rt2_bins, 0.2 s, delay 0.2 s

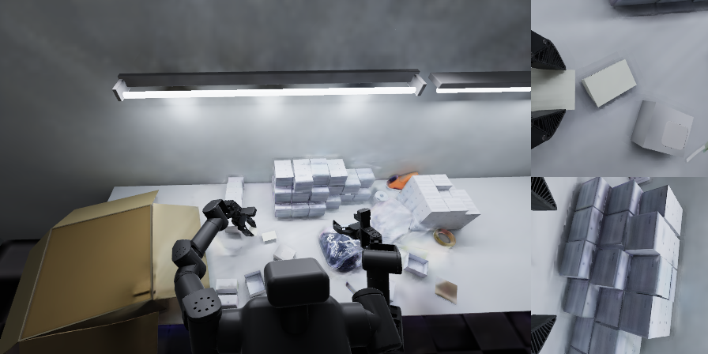R 488 -323 245, 81 23 -54, 28 -96 0, 108. L 516 127 69, -13 -49 -86, -97 25 0, 47. Camera -90 72 1263, 64 -2 -77, -3 -100 0

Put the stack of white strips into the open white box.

0 128 128 128 128 128 128 0 127 128 128 128 128 128 179
